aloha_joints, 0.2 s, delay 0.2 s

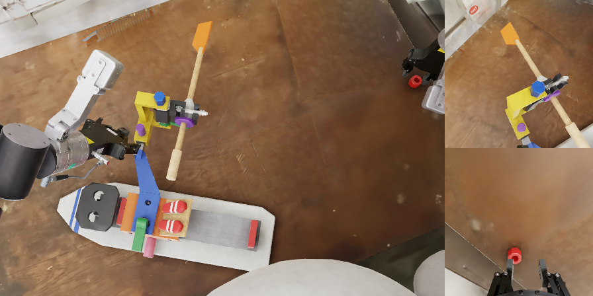R joints 34 76 -41 -67 -21 -56 69, 358 -556 70, 2 7 -100, 72 69 7, 36. L joints -93 43 99 -98 -84 49 -11, 462 52 191, 24 -49 -84, -87 -49 4, 0. Camera 154 5 979, 25 -12 -96, -44 -90 0
[-1.623, 0.755, 1.733, -1.715, -1.459, 0.860, -0.185, 0.00, 0.590, 1.330, -0.715, -1.164, -0.364, -0.976, 1.197, 0.52]

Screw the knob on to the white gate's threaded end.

[-1.623, 0.755, 1.733, -1.715, -1.459, 0.860, -0.185, 0.00, 0.649, 1.322, -0.793, -1.150, -0.425, -0.978, 1.174, 0.53]
